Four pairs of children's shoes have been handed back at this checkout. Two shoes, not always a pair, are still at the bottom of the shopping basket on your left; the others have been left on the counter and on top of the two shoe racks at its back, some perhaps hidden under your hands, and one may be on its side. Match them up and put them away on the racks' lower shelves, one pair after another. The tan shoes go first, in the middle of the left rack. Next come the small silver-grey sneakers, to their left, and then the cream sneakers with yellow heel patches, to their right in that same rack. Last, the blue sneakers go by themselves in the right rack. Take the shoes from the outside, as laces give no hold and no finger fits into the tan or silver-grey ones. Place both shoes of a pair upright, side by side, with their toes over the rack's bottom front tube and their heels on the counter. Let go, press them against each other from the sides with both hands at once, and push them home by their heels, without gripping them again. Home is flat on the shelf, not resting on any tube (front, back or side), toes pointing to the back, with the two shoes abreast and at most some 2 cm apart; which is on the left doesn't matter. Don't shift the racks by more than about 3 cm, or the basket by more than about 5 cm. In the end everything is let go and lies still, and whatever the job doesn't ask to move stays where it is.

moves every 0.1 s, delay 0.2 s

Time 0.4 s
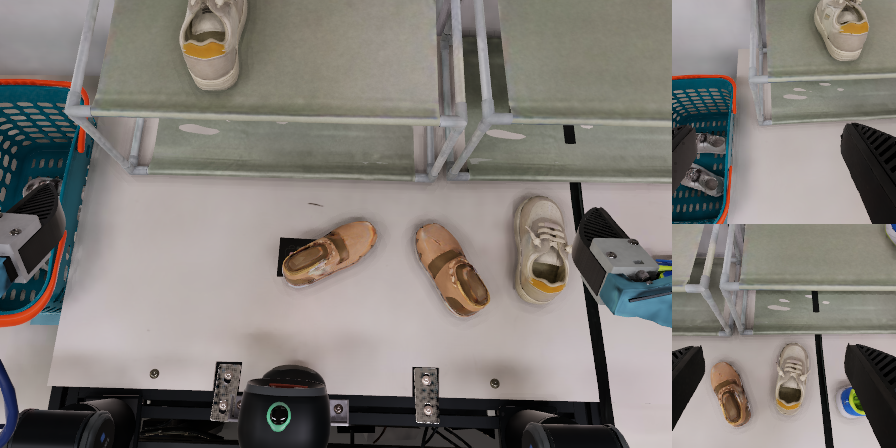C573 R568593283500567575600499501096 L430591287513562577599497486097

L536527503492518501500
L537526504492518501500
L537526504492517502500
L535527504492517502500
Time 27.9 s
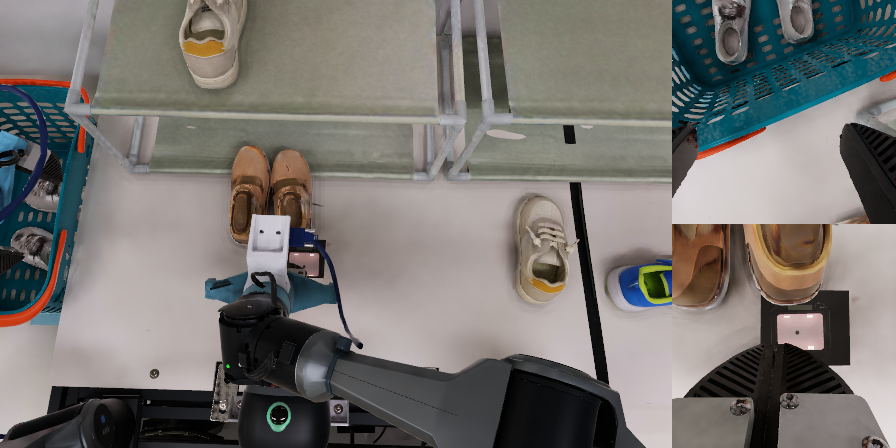C573 R482668286497589546600504498000 L401644301495598521538483591095

L459518503497501505500
L462523501496502504500
L465526499496503504500
L469530497496503502500
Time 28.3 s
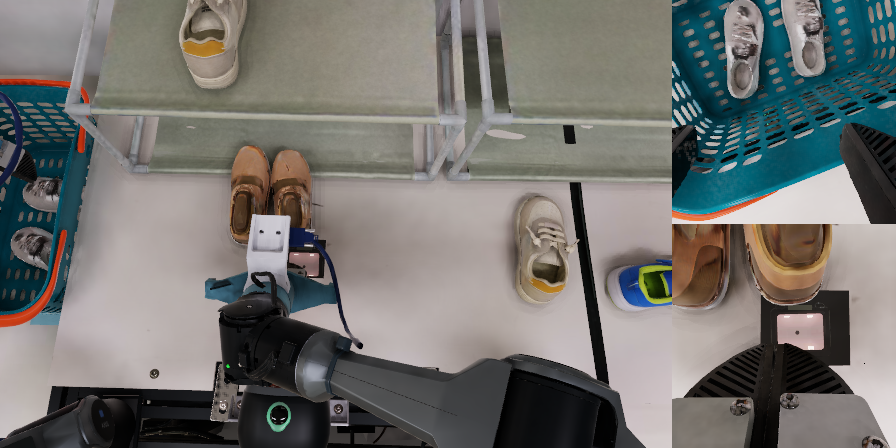C573 R482668286497589546600504498000 L389650303491598519538486591095

L473533495495503501500
L480533492495504501500
L486531491495504500500
L490527490495504500500
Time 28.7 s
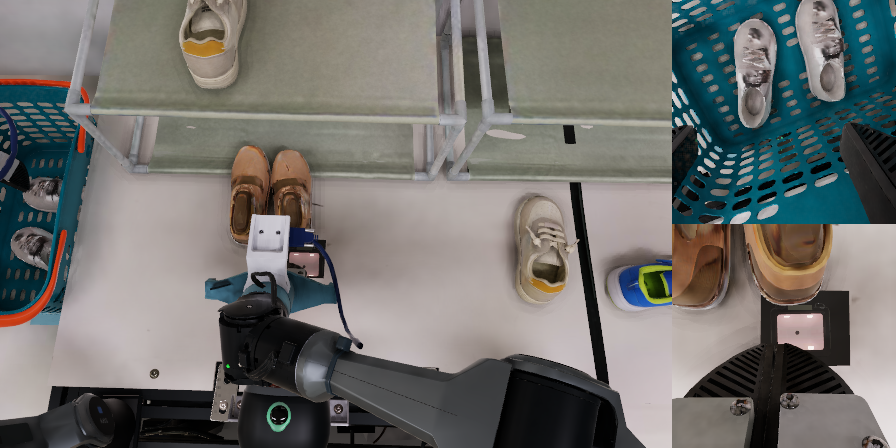C573 R482668286497589546600504499000 L380660304491598515541490591095

L493518491496503500500
L496514490496502500500
L497513490497502500500
L497514489497502499500
